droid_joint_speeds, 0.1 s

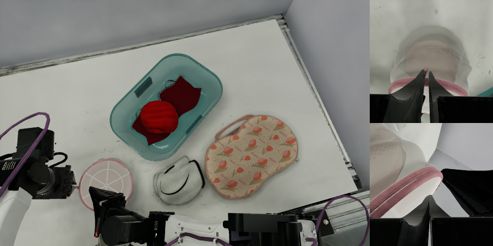R joints 75 124 73 27 17 -104, 239 231 108, 52 76 -39, -10 51 86, 0. L joints -8 90 69 -69 -14 -83, 268 284 117, 5 26 -97, 97 -22 -1, 9. Camera 141 -3 792, 32 -8 -94, -25 -97 0

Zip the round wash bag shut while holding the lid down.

[0.00, 0.00, 0.00, 0.00, 0.00, 0.00, 1.00, -0.18, 0.45, 0.48, -0.09, -0.02, 0.83, 1.00]
